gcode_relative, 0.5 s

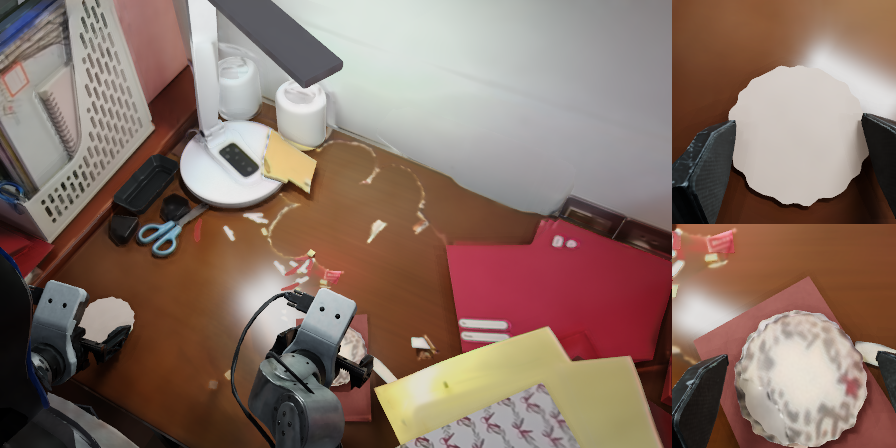R 306 -88 33, 69 0 -72, 0 -100 0, 82. L 194 210 9, 77 14 -62, 18 -98 0, 66. Camera 19 -239 759, 51 27 -82, 47 -88 0

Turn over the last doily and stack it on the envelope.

T1 G91 G1 X27.9 Y23.5 Z31.5 A30.0 B5.8 C7.5 S82.1
T2 G91 G1 X57.2 Y-68.9 Z56.2 A-13.6 B-19.3 C-9.6 S53.6
